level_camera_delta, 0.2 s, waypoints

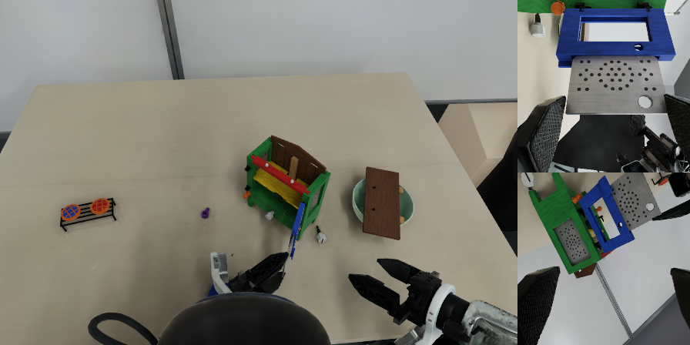R 183 490 209, -66 38 64, -74 -46 -49, 80. L 51 555 243, 77 1 64, 0 -100 1, 72. Camera 671, 2 78 63, 100 -2 0

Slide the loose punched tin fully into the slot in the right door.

R500500500500500500501 L503500511500499500459
